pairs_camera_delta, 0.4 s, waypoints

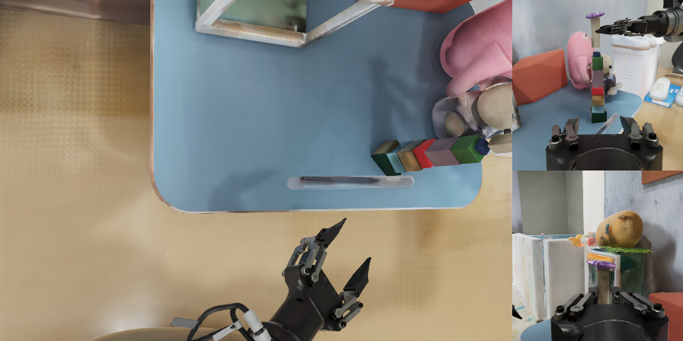R 330 -31 629, -78 -58 -24, 52 -81 26, 16. L 124 93 651, 57 -52 64, 54 82 19, 61. Camera 716, 39 -5 -92

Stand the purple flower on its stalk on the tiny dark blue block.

R: position x=-2 y=+1 z=+6 rotation rx=+0.2 ry=-0.4 rz=+0.1 grip=-16 | L: position x=+0 y=+0 z=+0 rotation rx=+0.0 ry=+0.1 rz=+0.1 grip=+1
